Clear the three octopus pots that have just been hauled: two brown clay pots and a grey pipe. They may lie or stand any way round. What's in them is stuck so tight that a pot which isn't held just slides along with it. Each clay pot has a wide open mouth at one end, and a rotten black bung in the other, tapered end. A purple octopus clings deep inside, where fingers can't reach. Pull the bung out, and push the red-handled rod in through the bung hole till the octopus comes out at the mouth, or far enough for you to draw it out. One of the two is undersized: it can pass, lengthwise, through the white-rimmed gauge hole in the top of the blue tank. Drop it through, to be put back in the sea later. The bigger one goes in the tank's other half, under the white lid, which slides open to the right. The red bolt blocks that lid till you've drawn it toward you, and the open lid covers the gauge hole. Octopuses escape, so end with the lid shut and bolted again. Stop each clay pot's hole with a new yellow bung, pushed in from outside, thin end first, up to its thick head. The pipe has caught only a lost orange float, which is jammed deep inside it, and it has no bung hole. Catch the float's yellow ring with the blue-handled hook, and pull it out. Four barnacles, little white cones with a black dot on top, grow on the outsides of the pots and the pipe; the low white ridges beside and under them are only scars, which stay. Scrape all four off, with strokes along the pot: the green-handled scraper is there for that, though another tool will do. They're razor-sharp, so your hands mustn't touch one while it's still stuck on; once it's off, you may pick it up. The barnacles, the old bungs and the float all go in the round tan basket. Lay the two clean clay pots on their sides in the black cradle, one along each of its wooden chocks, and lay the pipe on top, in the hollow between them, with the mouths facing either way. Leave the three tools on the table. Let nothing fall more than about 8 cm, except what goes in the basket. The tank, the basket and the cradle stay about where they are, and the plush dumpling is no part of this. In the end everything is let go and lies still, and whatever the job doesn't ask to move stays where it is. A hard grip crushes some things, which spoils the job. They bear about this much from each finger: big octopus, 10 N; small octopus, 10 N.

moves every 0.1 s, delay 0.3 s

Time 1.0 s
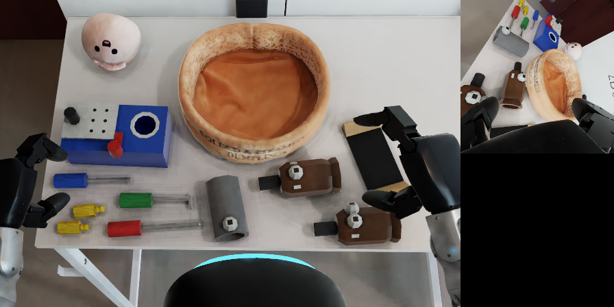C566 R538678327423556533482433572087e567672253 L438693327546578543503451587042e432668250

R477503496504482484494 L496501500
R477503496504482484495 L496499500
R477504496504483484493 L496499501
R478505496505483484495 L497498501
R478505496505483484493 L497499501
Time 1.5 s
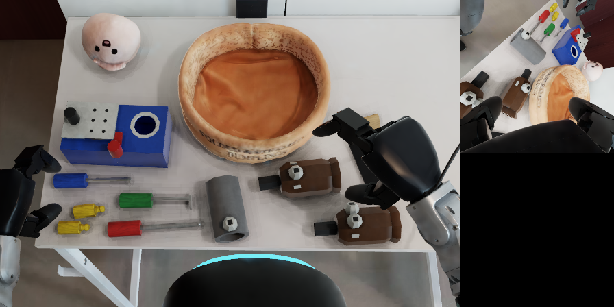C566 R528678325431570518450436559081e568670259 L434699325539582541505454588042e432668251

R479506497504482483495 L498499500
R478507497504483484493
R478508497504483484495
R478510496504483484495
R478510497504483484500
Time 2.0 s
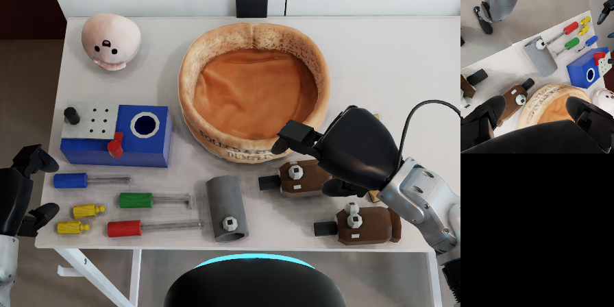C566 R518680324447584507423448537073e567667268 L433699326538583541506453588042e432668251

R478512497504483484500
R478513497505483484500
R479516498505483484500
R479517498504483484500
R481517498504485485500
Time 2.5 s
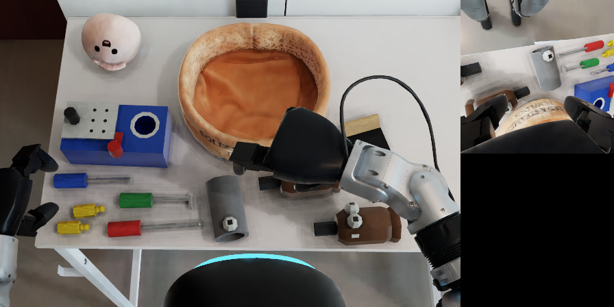C566 R508684323467594502406467511069e563665278 L433699326538583541506453588042e432668251

R484515499503487488500
R487513500503490490500
R491508501502493493500
R493506501502495495500
R493504502502496497500
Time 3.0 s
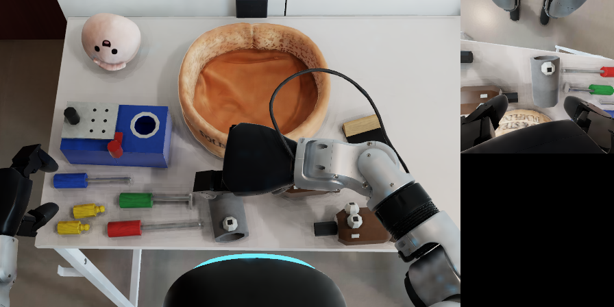C566 R500691321488599502402488486069e555662286 L433699326538583541506453588042e432668251

R492503502502496497500
R493502503502496497500
R493502503502496497500
R493502503502496497500
R494500502501497498500
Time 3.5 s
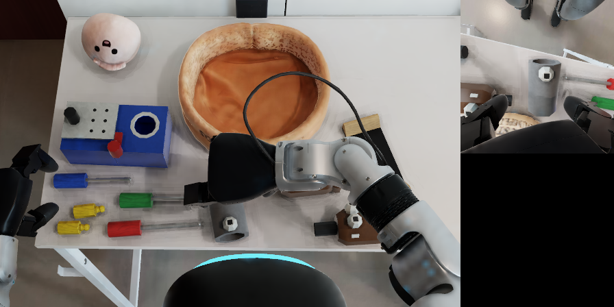C566 R497695320496600503402496478069e551661289 L433699325538583541506453588042e432668251

R497498503
R498496503
R497495503
R497495503
R497494503
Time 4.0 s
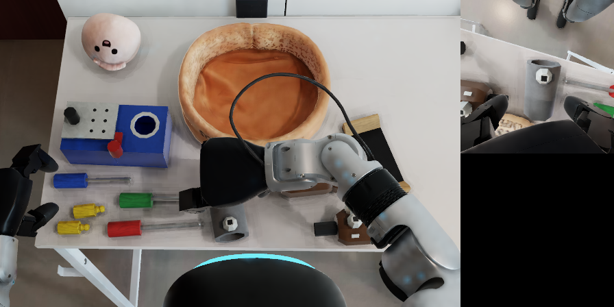C566 R496697320500600503403501474069e548660290 L433699325538583541506453588042e432668251

R497496503
R498497502
R499498501
hold
hold
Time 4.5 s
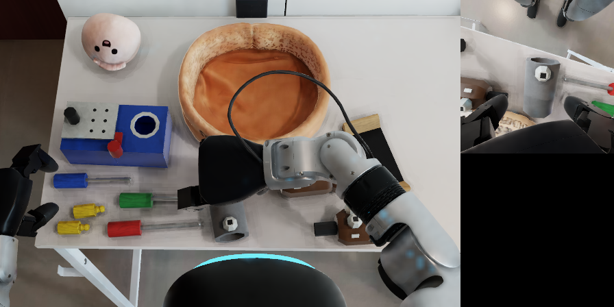C566 R495697321500600504404501473069e548659291 L433699325538583541506453588042e432668251

hold
hold
R500511501 L497506508497499498495
R499522501 L493512516494498496495
R501530501 L495519514493499496495
R502532500 L499523506493499496500
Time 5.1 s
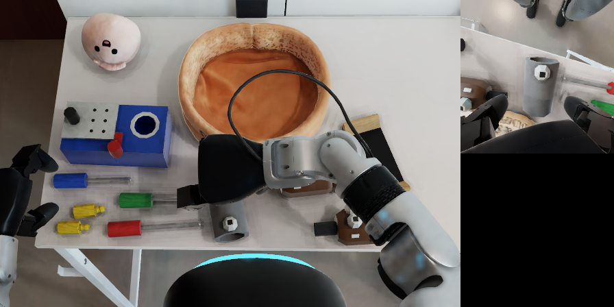C566 R495696321499600504404500474069e547659291 L433699326538583541506453588042e432668252

R503522499 L504524502495500497500
R504514499 L506521503
R503506499500500499460 L505517501495502499500
R503505498499500499460 L504512498491503499500
R502505498499500499460 L503508498488504499500
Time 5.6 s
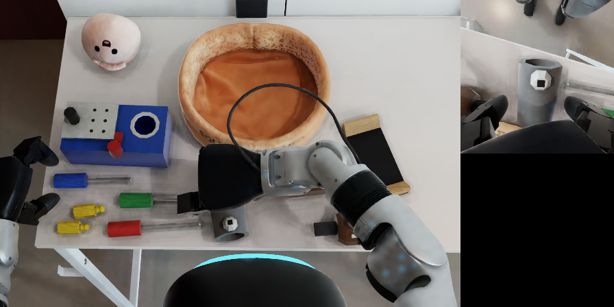C566 R494705322498600504403499474069e544660291 L431705331540584537503459591038e433668260

R502505498499500499460 L502506498488504498500
R502505498499500498460 L501503500492502498500
R502504498500500498460 L501503499496501498500
R503492498 L501502499498500499473
R502479497 L501502499498500499473
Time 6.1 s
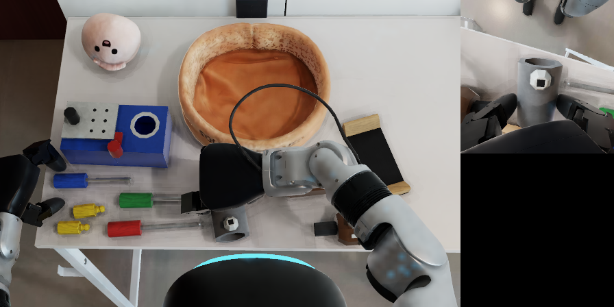C566 R494705322497600504403498474047e545660291 L432709331542587525506470595038e434668263

R502474497496506502490 L502501500499500500480
R496472499494513508490 L502501500499500499492
R499475501492518509490 L501501500499500500492
R502473504492520509490 L501501500499500499492
R506472506493521509490
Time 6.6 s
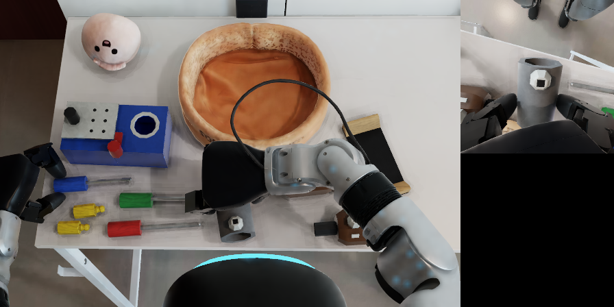C566 R496701321501600502402501478047e548661289 L432709330543588523506472596020e434668264

R509472506493521509490
R512473506493522509490
R514473506492521509490
R516475507492521509490
R518475507492521508490
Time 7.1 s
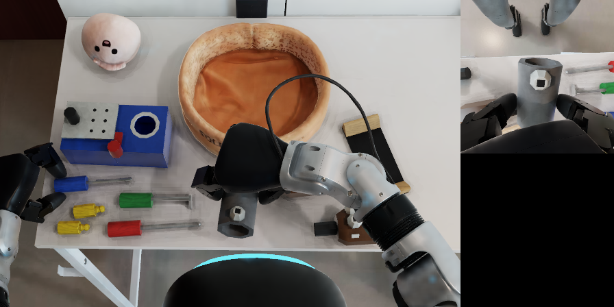C566 R500694321491599490401492509047e553666284 L432709330543587522506472596020e434668264

R521478507492522508490
R522479507493522508490
R523482508493522507490
R524483508493521507490
R525487508493521507490
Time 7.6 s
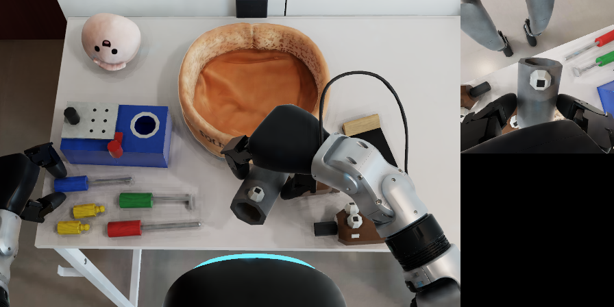C566 R508686323477596481410487542047e558668278 L432709330543587522506472596020e434668264

R526489508493521507490
R526493508493522507490
R526495508493521506490
R518496506496515504490
R515498505497512504490
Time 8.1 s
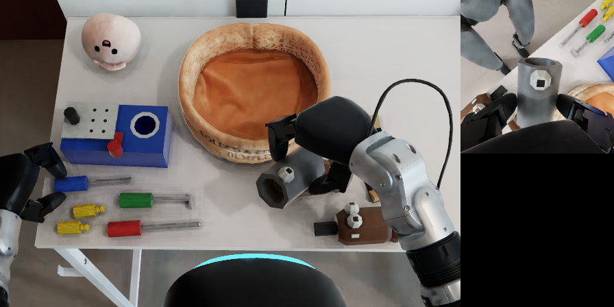C566 R519683326463590478430488570047e561670273 L432709330543587522506472596020e434668264

R513501504497512504490
R513502504496512504490
R511500504498510502490
R509500504499508502490
R508501503499507501490
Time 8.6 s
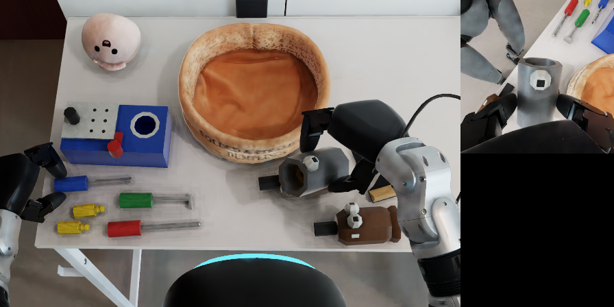C566 R526684327452585479448491585047e562671270 L432709330543587522506472596020e434668264

R507502503499507502490
R508503503499507501490
R508503503499507501490
R506501503500505500490
R504499502
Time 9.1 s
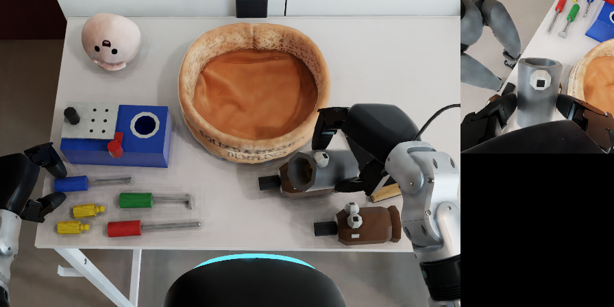C566 R529685328447582481457494590047e562672269 L432709330543587522506472596020e434668264

R503499502
R502499502
R502498502
R502498502
R501498501
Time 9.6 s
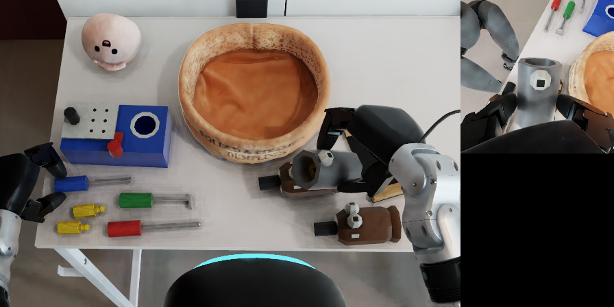C566 R531686328445581481462495592047e561672268 L432709330543587522506472596020e434668264

hold
hold
hold
hold
hold
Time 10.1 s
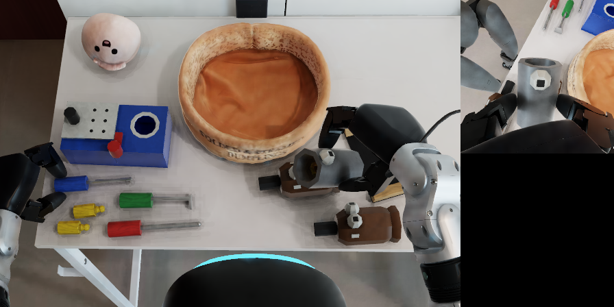C566 R531686329445582483462494592047e561672268 L432709330543587522506472596020e434668264

R499499507501502495490 L497500499
R498497515502505490490 L494500498
R496496523502508485490 L491500497
R496497526501510482490 L488499496
R497497528501512480490 L488500496
R497498529502512480490 L489500497
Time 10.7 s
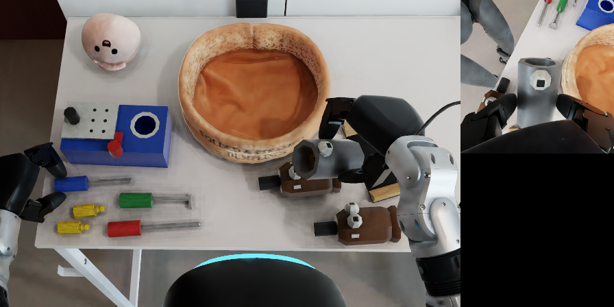C566 R531684332451586487465494593047e560671271 L432709330544587522507472596020e434668264

R497499529502512479490 L491500498500498502516
R498500527502511480490 L491500498500498502516
R500501518501508485490 L491500498499498502511
R501503516501507487490 L493499498500499502508
R500502516501507488490 L496498500501499502506
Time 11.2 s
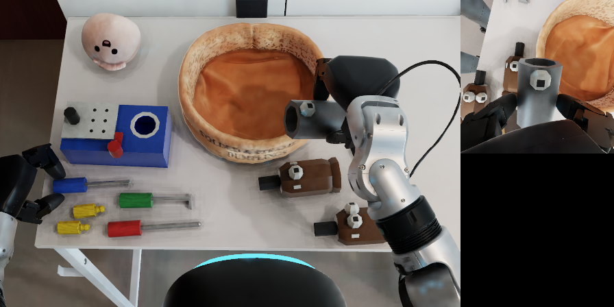C566 R528681345474597497478497598047e554666283 L431710330546586522507472596022e434667265

R499501517502507488490 L497498501501499501506
R501500514502506489490 L498498501501500501505
R501501512502504491490 L501498501501500500505
R500500510502503492490 L504499501501500500505
R500501510502503492490 L507499502500500500505
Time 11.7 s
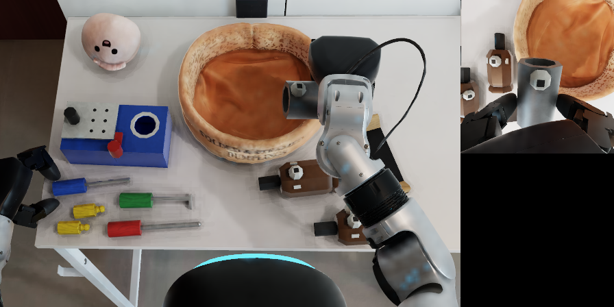C566 R527682352491600500488499599047e546661290 L429710329544587522506473596026e433667265

R499500510502503492490 L509499502500501500505
R499499510502503492490 L511499502501501499505
R500499508502503493490 L511499502
R501498505502502495490 L509499502
R501497503501501497490 L507499502
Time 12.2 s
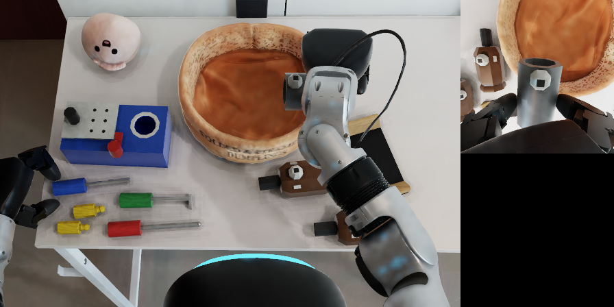C566 R527683356500600501492499600047e542659292 L430710329542588522506473596027e433667263

R500495503502500497490 L505500502500501499481
R500495503502499497490 L505500502500501499480
R499495503502499498490 L504499502501501499485
R499496502 L503499502501501499490
R500498501 L503499501501501499490
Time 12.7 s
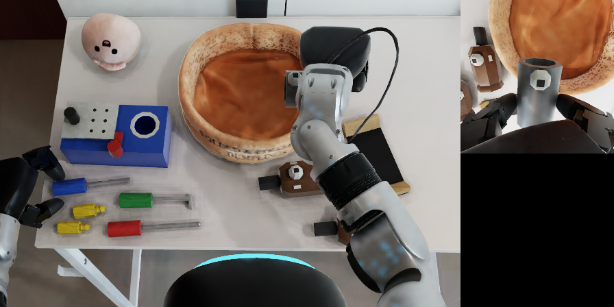C566 R527684357503600501495499600047e540658293 L431710329543588522506473596024e433668263

L502499501500500500490
hold
hold
hold
hold
